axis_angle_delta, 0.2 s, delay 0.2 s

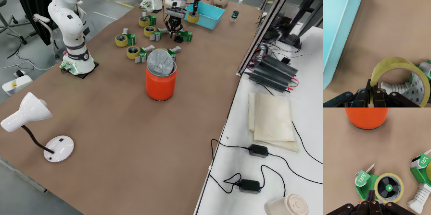R 460 -120 188, 2 -35 -94, -97 -23 7, 0. L 456 355 149, 0 1 -100, 34 -94 -1, 8. Camera 850 -1141 863, -22 54 -81, 89 45 6

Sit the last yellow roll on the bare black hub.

right position: -1.4 5.6 -1.8; rotation: 0.98 -0.02 0.22 12.3
left position: -0.4 -6.3 -1.2; rotation: -0.03 -0.01 -1.00 10.4; gripper: 0.0
